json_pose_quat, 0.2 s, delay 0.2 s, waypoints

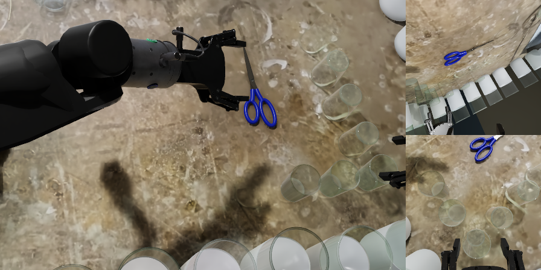R 346 -525 106, 27 34 -90, 80 -60 1, 64. L 474 -250 203, 15 -85 -50, 92 -6 38, 70. Camera 142 2 864, 33 -25 -91, -17 -96 21
{"right": {"position": [0.346, -0.525, 0.106], "rotation": [0.094, -0.873, -0.435, -0.201], "gripper": 0.064}, "left": {"position": [0.474, -0.250, 0.203], "rotation": [0.446, 0.693, 0.520, -0.226], "gripper": 0.070}}

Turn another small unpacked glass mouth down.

{"right": {"position": [0.340, -0.527, 0.102], "rotation": [0.098, -0.870, -0.444, -0.191]}, "left": {"position": [0.474, -0.251, 0.203], "rotation": [0.447, 0.690, 0.522, -0.227]}}
